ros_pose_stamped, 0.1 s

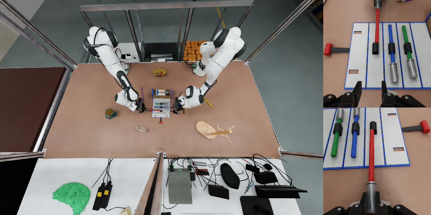R 522 -163 25, 4 60 -80, 100 -7 -1, 17. L 544 125 89, -4 -57 -82, -100 6 1, 34. Camera 859 38 1039, -33 -2 -94, 0 100 -2
right_pose: {position: {x: 0.5216, y: -0.1628, z: 0.0247}, orientation: {x: -0.694, y: -0.648, z: -0.228, w: 0.217}}
right_gripper: {position: 0.0169}
left_pose: {position: {x: 0.5444, y: 0.1246, z: 0.0887}, orientation: {x: 0.656, y: -0.692, z: 0.205, w: 0.221}}
left_gripper: {position: 0.0342}

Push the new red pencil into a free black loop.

right_pose: {position: {x: 0.5223, y: -0.1637, z: 0.0224}, orientation: {x: -0.694, y: -0.648, z: -0.227, w: 0.216}}
right_gripper: {position: 0.0000}
left_pose: {position: {x: 0.5443, y: 0.1246, z: 0.0887}, orientation: {x: 0.657, y: -0.691, z: 0.204, w: 0.221}}
left_gripper: {position: 0.0344}
